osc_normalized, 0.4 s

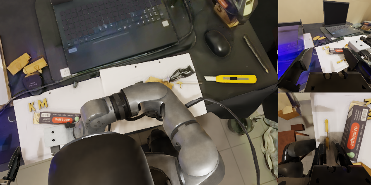R 155 140 17, 5 49 -87, 99 -11 0, 18. L 161 277 148, 88 -38 -28, -38 -92 4, 80. Camera 72 -39 736, 21 -7 -97, -28 -96 0

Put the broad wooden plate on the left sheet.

[0.004, -0.009, 0.132, 0.000, 0.000, 0.000, 0.54, 0.000, 0.000, 0.000, 0.000, 0.000, 0.000, -1.00]
